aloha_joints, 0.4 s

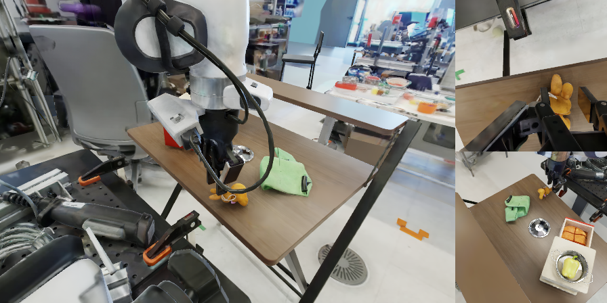R joints 18 22 -25 -144 27 163 -17, 444 -88 56, 0 -1 -100, 23 97 -2, 37. Camera 184 -369 355, 62 60 -51, 72 -70 4
[0.319, 0.390, -0.428, -2.513, 0.464, 2.853, -0.290, 0.42]

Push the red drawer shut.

[0.326, 0.272, -0.300, -2.619, 0.504, 2.974, -0.456, 0.67]
